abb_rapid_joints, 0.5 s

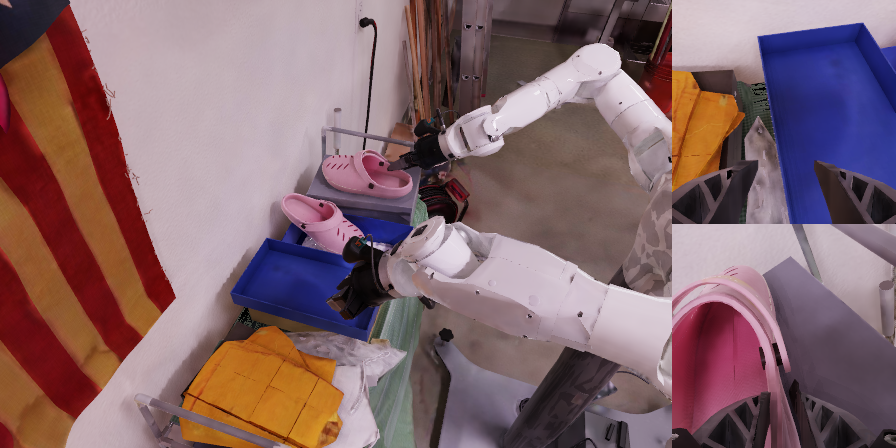R joints 27 -41 -31 -104 152 -9 -48, 590 -184 165, 79 -1 -62, -31 -87 -38, 15. L joints -59 -40 62 -88 -129 40 6, 576 300 238, 64 -14 -75, -21 -98 0, 41. Camera 421 763 889, 24 -68 -70, -94 -33 0
T_ROB_R: MoveAbsJ [27.2,-41.1,-31.4,-103.8,152.1,-9.3,-48.1], vmax, fine, tool0;
T_ROB_R: g_MoveTo 15.2;
T_ROB_L: MoveAbsJ [-59.0,-40.4,62.0,-88.3,-129.2,40.3,6.5], vmax, fine, tool0;
T_ROB_L: g_MoveTo 41.5;

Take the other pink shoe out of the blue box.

T_ROB_R: MoveAbsJ [35.2,-35.9,-29.0,-113.4,154.9,-7.8,-56.1], vmax, fine, tool0;
T_ROB_R: g_MoveTo 38.5;
T_ROB_L: g_MoveTo 41.8;
